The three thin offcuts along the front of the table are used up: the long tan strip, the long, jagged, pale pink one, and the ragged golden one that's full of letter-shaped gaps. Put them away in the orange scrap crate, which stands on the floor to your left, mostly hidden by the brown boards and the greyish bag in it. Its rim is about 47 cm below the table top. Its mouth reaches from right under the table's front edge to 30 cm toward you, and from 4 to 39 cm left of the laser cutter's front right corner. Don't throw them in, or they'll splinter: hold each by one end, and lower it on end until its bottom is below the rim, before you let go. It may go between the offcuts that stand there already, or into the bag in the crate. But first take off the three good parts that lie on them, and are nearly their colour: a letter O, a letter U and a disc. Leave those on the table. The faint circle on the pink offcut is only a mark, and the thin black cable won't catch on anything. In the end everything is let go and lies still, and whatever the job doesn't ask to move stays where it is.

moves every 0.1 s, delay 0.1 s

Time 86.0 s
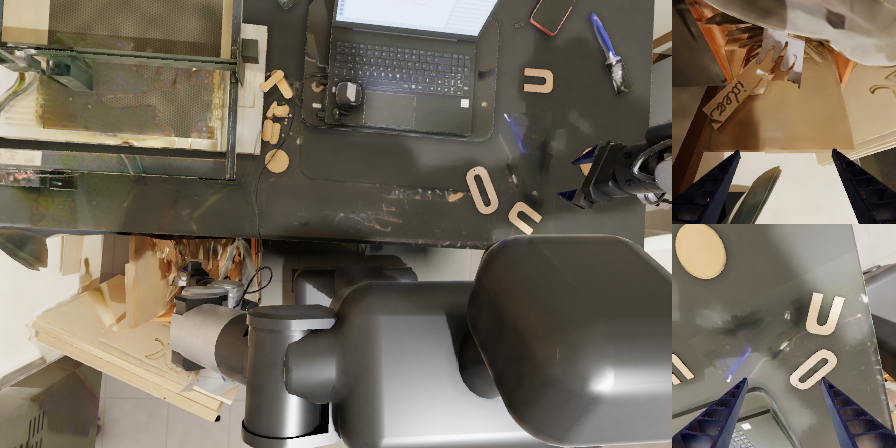C585 R648710275501600500455500411074e674605222 L419807208447585505495503400093e461683207

hold
hold
L499500497499500499500e496498500
L494498487496499496500e489492499
L488495476492497492500e477484498
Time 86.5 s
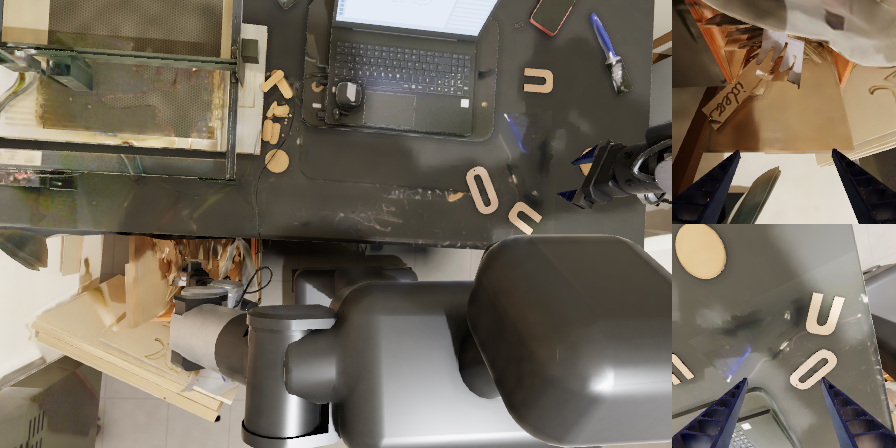C585 R648710275501600500455500411074e674605222 L418807206449586503496501400093e458680207

L485489468490496489500e469476497
L489483468491495485500e464468497
L493476471492496482500e462460497
L499468481495496480500e463454498
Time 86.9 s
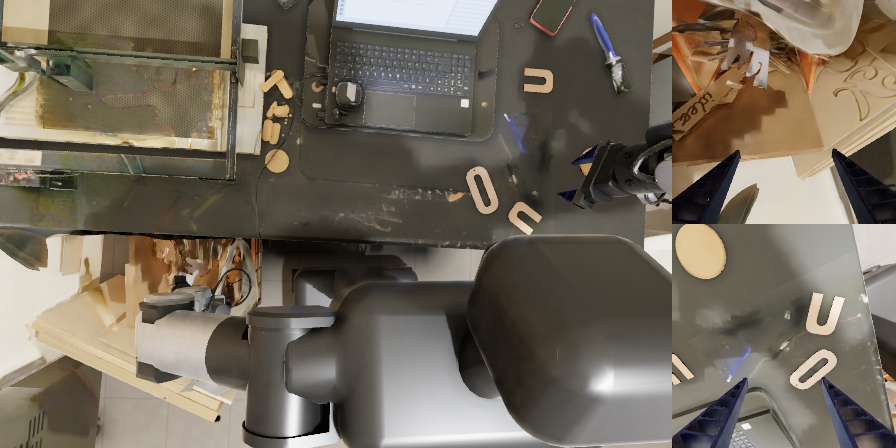C585 R648710275501600500455500411074e674605222 L413800193468594488501487401093e446668206

L505461493499497480500e465448500
L509455506503498480500e470445502
L513451517506499481500e476444503
L513448526509500483500e482445504
